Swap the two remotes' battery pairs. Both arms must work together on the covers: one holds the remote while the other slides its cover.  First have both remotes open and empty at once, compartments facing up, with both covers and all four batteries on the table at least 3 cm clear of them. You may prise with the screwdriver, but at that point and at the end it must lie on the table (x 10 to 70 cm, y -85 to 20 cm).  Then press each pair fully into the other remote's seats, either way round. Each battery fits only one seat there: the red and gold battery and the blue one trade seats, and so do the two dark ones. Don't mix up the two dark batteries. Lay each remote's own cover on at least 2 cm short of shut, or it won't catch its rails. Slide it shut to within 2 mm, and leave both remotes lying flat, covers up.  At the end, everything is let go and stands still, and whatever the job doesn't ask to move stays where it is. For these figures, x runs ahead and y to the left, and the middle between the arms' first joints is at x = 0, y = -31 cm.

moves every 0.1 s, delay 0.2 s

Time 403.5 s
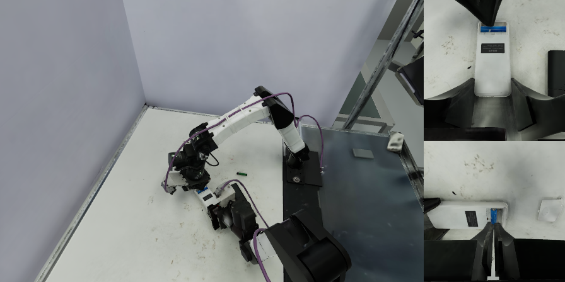C546 R489700376484598489446500584000 L503705360447538576582499557054

R498496499 L510534481487500493490
R498496499 L510534481487500493490
R498496499 L510534481487500493490
R498496499 L510534481487500493490
R498496499 L510534481487499493490
R498496499 L510534481487499493490
R498496499 L510534481487499493490
R498497499 L510534481487500493490
R499497499 L510534481487500493490
R500498500 L510534481487500493490
R500498500 L510534481487500493490
R499498500 L510534481487500493490
R500501500 L510534481487499493490
R501504501501500500500 L510534480487499493490
R501505501 L510534481487499493490
R502508501501500498500 L510534481487500493490
R502511501 L510534481487500493490
R503513501501500497500 L510534481487500493490
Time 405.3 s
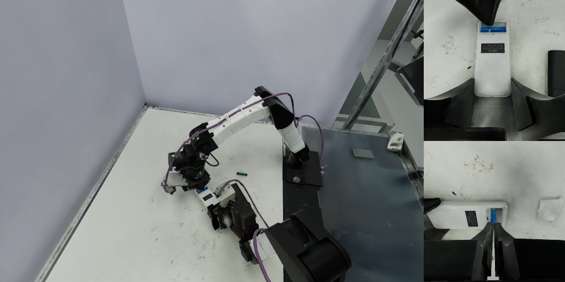C546 R488699376483598490446499584000 L503705360447538576582499557054

R503515501501500496500 L510534481487500493490
R504517501501500496500 L510534481487499493490
R503516501501500496500 L510534481487499493490
R503515501501500496500 L510534481487499493490
R503515501501500496500 L510534481487500493490
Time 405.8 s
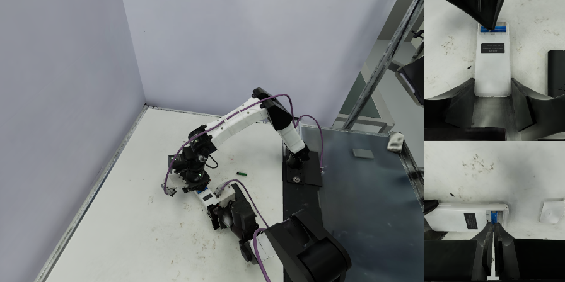C546 R489702376486599491446500584000 L503705360447538576582499557054

R503514501501500497500 L510534481487500493490
R504516501501500496500 L510534481487500493490
R505518502501500496500 L510534481487500493490
R505520502501500495500 L510534481487499493490
R500500500500500500500 L510534481487499493490
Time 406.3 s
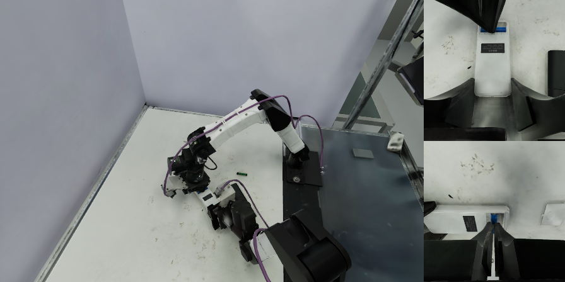C546 R489704376487599491446500584000 L503705360447538576582499557054

R500500500 L510534481487499493490
L510534481487500493490
L510534481487500493490
R506512502501500497500 L510534481487500493490
R511523503502500494500 L510534481487500493490
R514530504502500492500 L510534481487499493490
R514531504502500492500 L510534481487499493490
R517536505503500490500 L510534480487499493490
R519541506503500489500 L510534481487500493490
R521545506504500488500 L510534481487500493490
R522548507504500487500 L510534481487500493490
R524550507504500486500 L510534481487500493490
R525553507504500485500 L510534481487499493490
R526555508504500485500 L510534481487499493490
R527558508505500484500 L510534480487499493490
R528560509505500483500 L510534481487500493490
R528559509505500484500 L510534481487500493490
R528559509505500484500 L510534481487500493490
R528559509505500484500 L510534481487500493490
R528559509504500484500 L510534481487500493490
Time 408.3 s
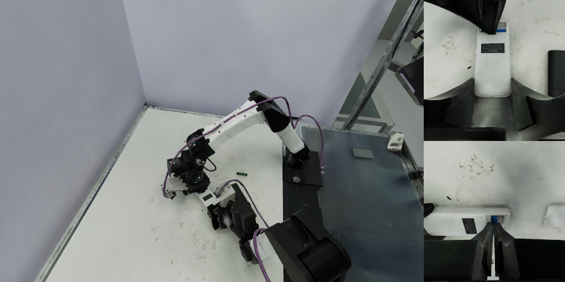C546 R489704376488599492446500584000 L503705360447538576582499557054

R528559509504500484500 L510534481487499493490
R528559509504500484500 L510534480487499493490
R528559509505500484500 L510534481487499493490
R528559509505500484500 L510534481487500493490
R528559509505500484500 L510534481487500493490
R528559509505500484500 L510534481487500493490
R516533505502500491500 L510534481487500493490
R505507502500500498500 L510534481487499493490
R502491501500500499500 L510534481487499493490
R500475501499500501500 L510534480487499493490
R513469508498507503514 L510534481487500493490
R525465515497515506507 L510534481487500493490
R545473527496525509511 L510534481487500493490
R554482535495533513500 L510534481487500493490
R554492538494538517512 L510534481487499493490
R548499540494542519509 L510534481487499493490
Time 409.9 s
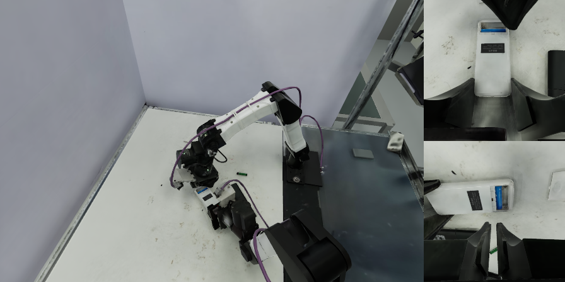C546 R506696382482598494464500593012 L503705360447538576582499557054

R543502538494543520513 L510534481487499493490
R542503537494543520508 L510534481487500493490
R528512529495534517507 L510534481487500493490
R516521521497526513500 L510534481487500493490
R501520511498516508500 L510534481487500493490
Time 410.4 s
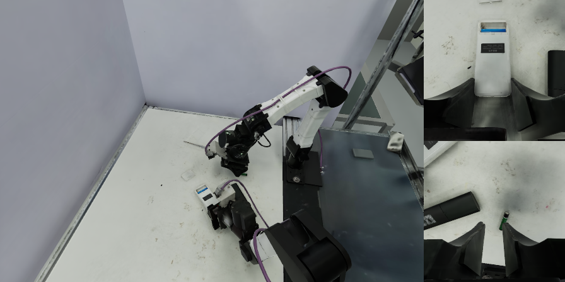C546 R527697395463593501508502600027 L503705360447538576582499557054

R495516507499510505500 L510534481487499493490
R492507505500506504500 L510534481487499493490
R493505505500504504500 L510534481487499493490
R497506506501503502500 L510534481487500493490
R498506506501503501500 L510534481487500493490
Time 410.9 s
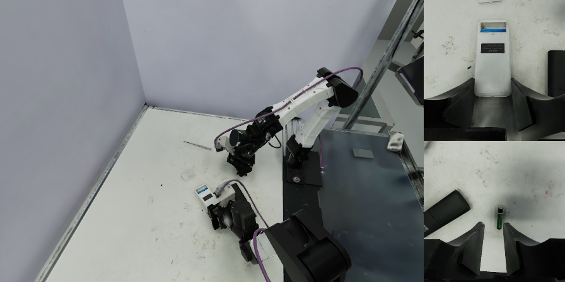C546 R527700396459591503516505599027 L503705360447538576582499557054

R499507506 L510534481487500493490
R499507506 L510534481487500493490
R499507506 L510534481487499493490
R499507507 L510534481487499493490
R499507506 L510534481487499493490
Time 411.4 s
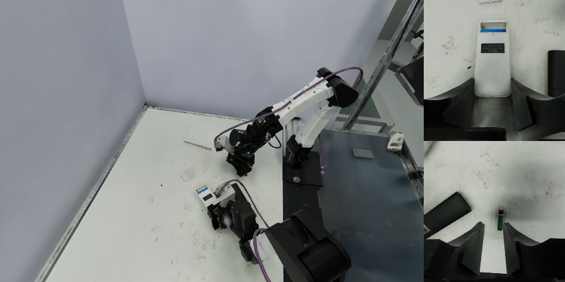C546 R527699396459591503517505598027 L503705360447538576582499557054

R500507506 L510534481487500493490
R501507505 L510534481487500493490
R501507505 L510534481487500493490
R501507505 L510534481487500493490
R501506505 L510534481487499493490
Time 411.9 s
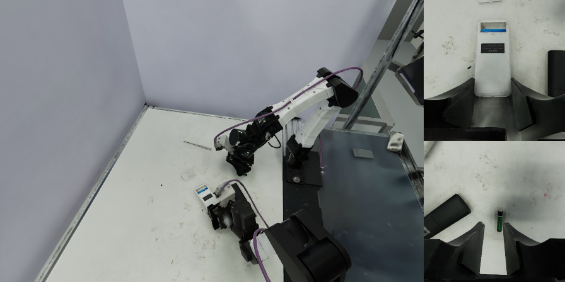C546 R527700396458591503518505598027 L503705360447538576582499557054

R501507505 L510534480487499493490
R501507505 L510534481487499493490
R502507505 L510534481487500493490
R502507505 L510534481487500493490
R502507505 L510534481487500493490
R501506505 L510534481487500493490
R501506505 L510534481487500493490
R501506504 L510534481487499493490
R501505503 L510534480487499493490
R501505503 L510534481487499493490
R502507503501500498500 L510534481487500493490
R503510504501500497500 L510534481487500493490
R503511504502500497500 L510534481487500493490
R504512504502500496500 L510534481487500493490
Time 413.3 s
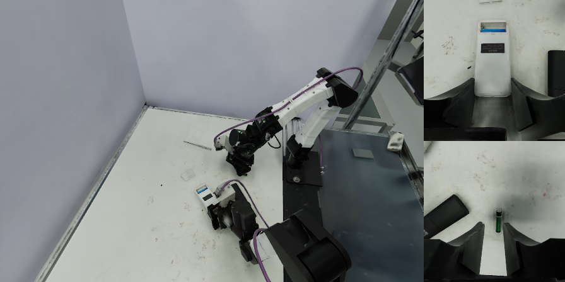C546 R527701397459591504519504598027 L503705360447538576582499557054

R504512503502500496500 L510534481487499493490
R504511503502500496500 L510534480487499493490
R504511503502500496500 L510534481487499493490
R505511503502500496500 L510534481487500493490
R505510503502499496500 L510534481487500493490
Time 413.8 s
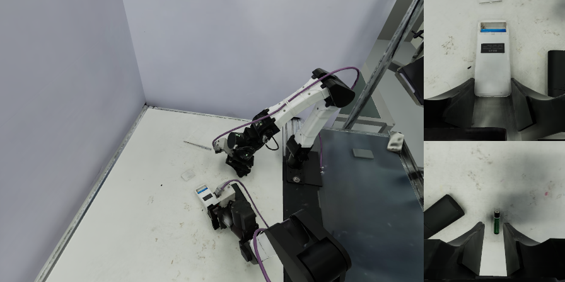C546 R528704397464593505519502598027 L503705360447538576582499557054

R505511503502499496500 L510534481487500493490
R506511503502499496500 L510534481487500493490
R505511503502500496500 L510534481487499493490
R506511504502500495500 L510534481487499493490
R506512504502500495500 L510534480487499493490
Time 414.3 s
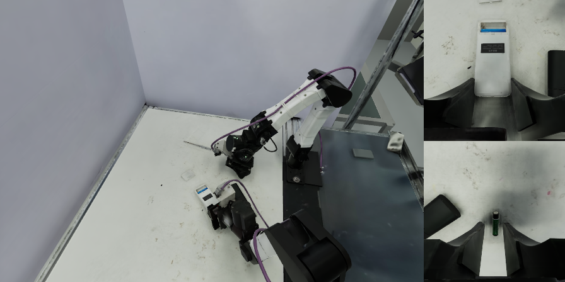C546 R529706398467594506519500598027 L503705360447538576582499557054

R506511503502499496500 L510534481487500493490
R506510503502499496500 L510534481487500493490
R500500500500500500500 L510534481487500493490
L510534481487500493490
R500499500 L510534481487499493490
R501498500 L510534480487499493490
R501497500 L510534480487499493490
R501497500 L510534481487500493490
R501496500 L510534481487500493490
R501495501 L510534481487500493490
R501495501 L510534481487500493490
R501495500500500500473 L510534481487499493490
R501495500500500500473 L510534481487499493490
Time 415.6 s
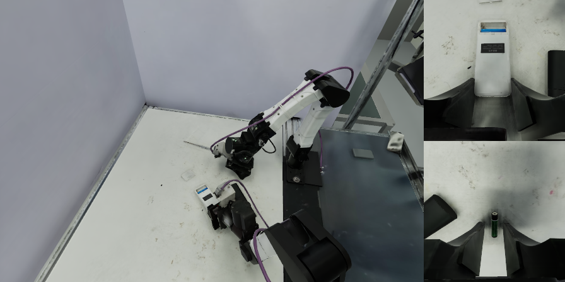C546 R530708398469595507519499598023 L503705360447538576582499557054

R501495500500500500482 L510534480487499493490
R501495500500500500492 L510534481487500493490
R501495500500500500492 L510534481487500493490
R501495500500500500492 L510534481487500493490
R500480500 L510534481487500493490
